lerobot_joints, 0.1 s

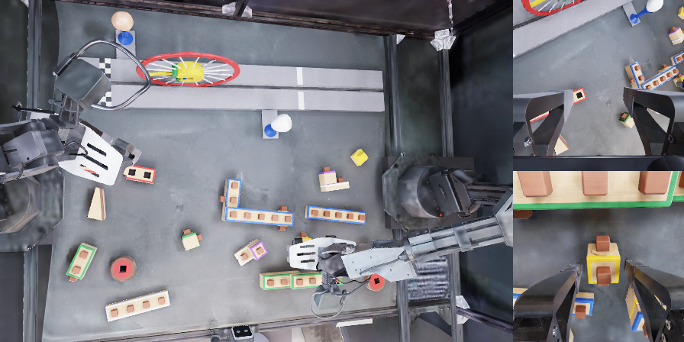R joints 21 9 31 -1 49 -68, -120 -155 28, 0 0 -100, -1 100 0, 42. L joints 20 -48 44 0 58 -45, 77 243 247, 19 -55 -81, -48 -78 42, 49. Camera -4 197 870, 7 -27 -96, -2 -96 27
{"right_j1.pos": 21.5, "right_j2.pos": 9.3, "right_j3.pos": 30.6, "right_j4.pos": -1.1, "right_j5.pos": 48.8, "right_j6.pos": -67.7, "right_grip.pos": 67, "left_j1.pos": 19.9, "left_j2.pos": -48.0, "left_j3.pos": 44.0, "left_j4.pos": -0.2, "left_j5.pos": 57.9, "left_j6.pos": -44.9, "left_grip.pos": 77}

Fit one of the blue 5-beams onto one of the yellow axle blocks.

{"right_j1.pos": 21.2, "right_j2.pos": 6.2, "right_j3.pos": 29.1, "right_j4.pos": -1.0, "right_j5.pos": 53.5, "right_j6.pos": -66.6, "right_grip.pos": 68, "left_j1.pos": 19.9, "left_j2.pos": -48.0, "left_j3.pos": 44.0, "left_j4.pos": -0.2, "left_j5.pos": 57.9, "left_j6.pos": -44.9, "left_grip.pos": 78}
